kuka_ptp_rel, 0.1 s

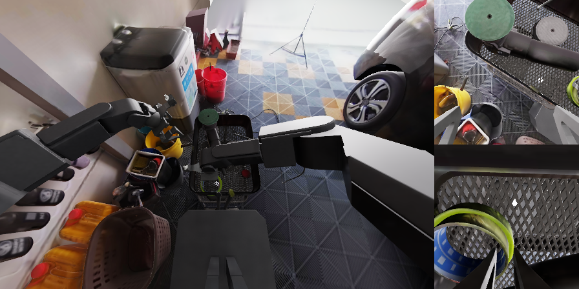R joints -51 4 108 -72 -51 7 63, 415 61 39, 0 0 -100, 100 3 0, 18. L joints 38 -49 -56 92 55 -22 -47, 557 199 213, 32 -47 -82, -84 -54 -1, 99. Torso joints 41. Base. Camera 218 25 656, 50 1 -87, 0 -100 -1

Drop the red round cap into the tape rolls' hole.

R: GRIP(20.2)
L: GRIP(99.9)
